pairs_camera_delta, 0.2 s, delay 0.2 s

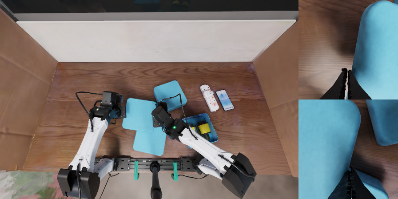R 46 104 782, -27 -10 96, 96 -7 26, 0. L -155 76 778, 21 8 97, 98 -8 -20, 0. Camera 898, -1 -38 -93

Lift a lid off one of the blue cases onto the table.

R: position x=-81 y=-26 z=-21 rotation rx=+2.1 ry=-3.2 rz=+4.7 | L: position x=-36 y=-9 z=+1 rotation rx=+0.1 ry=+6.9 rz=+6.2
